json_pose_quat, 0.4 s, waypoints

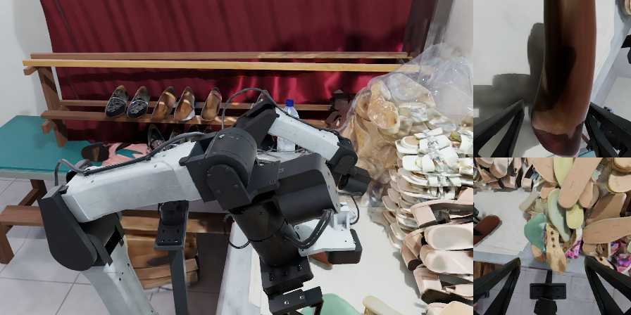R 269 -268 305, 45 2 -89, 0 -100 -3, 98. L 371 139 36, -36 -38 -86, -76 -42 50, 84. Camera 159 -651 763, 2 85 -52, 100 -3 0
{"right": {"position": [0.269, -0.268, 0.305], "rotation": [0.013, -0.973, 0.002, -0.232], "gripper": 0.098}, "left": {"position": [0.371, 0.139, 0.036], "rotation": [0.260, 0.841, -0.470, -0.067], "gripper": 0.084}}

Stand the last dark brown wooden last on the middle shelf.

{"left": {"position": [0.370, 0.138, 0.037], "rotation": [0.257, 0.842, -0.469, -0.070], "gripper": 0.042}}
